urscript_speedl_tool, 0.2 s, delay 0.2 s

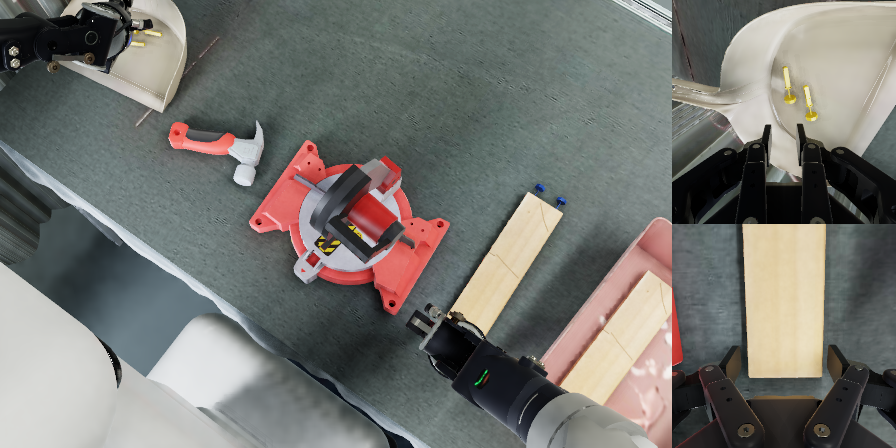R 168 1087 145, 11 98 16, 82 0 -58, 76. L -335 1023 637, -10 81 57, -35 51 -79, 27. Camera 1102, 0 96 29, 100 0 0

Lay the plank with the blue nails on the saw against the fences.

speedl(in_tool([0.001, 0.002, 0.003, 0.00, 0.00, 0.02]), a=5) # right
rq_move(189) # right
speedl(in_tool([0.000, 0.000, 0.000, 0.00, 0.00, 0.00]), a=5) # left
rq_move(175) # left
